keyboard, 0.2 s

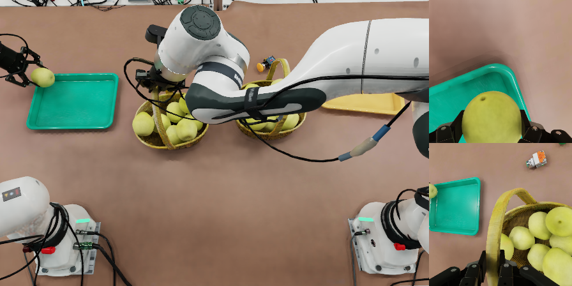R -180 660 415, -44 88 18, 90 44 6, 20. L -683 866 601, 42 91 1, 32 -16 93, 70. Camera 938, -1 94 35, 100 1 0

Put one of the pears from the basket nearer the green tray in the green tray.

R> x20 L> a1 f15 s1 x40
